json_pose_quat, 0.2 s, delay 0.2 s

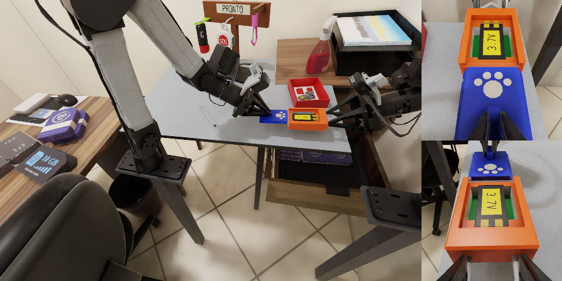R 220 -156 55, -3 91 -42, 100 3 -1, 40. L 215 21 63, 1 -87 -50, -100 -2 2, 9. Camera -241 4 438, 62 29 -73, 28 -95 -14
{"right": {"position": [0.220, -0.156, 0.055], "rotation": [0.391, -0.590, -0.600, -0.372], "gripper": 0.040}, "left": {"position": [0.215, 0.021, 0.063], "rotation": [0.355, 0.622, -0.601, 0.354], "gripper": 0.009}}

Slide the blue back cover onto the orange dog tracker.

{"right": {"gripper": 0.000}, "left": {"position": [0.217, 0.014, 0.065], "rotation": [0.355, 0.621, -0.602, 0.355], "gripper": 0.000}}
